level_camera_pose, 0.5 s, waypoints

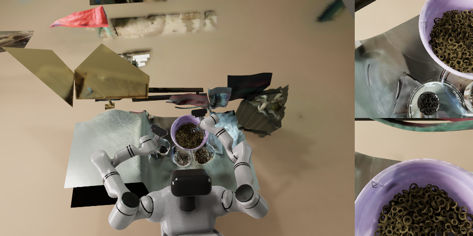R 106 1242 439, -18 97 18, 96 14 23, 15. L -118 1199 325, 12 97 23, 87 1 -50, 0. Camera 1360, -1 92 40, 100 1 0
R527810360482597518596514523015 L470800331512597523587501450000

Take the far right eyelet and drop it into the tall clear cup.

R523805356460592505592540500000 L470800331512597523587500450000
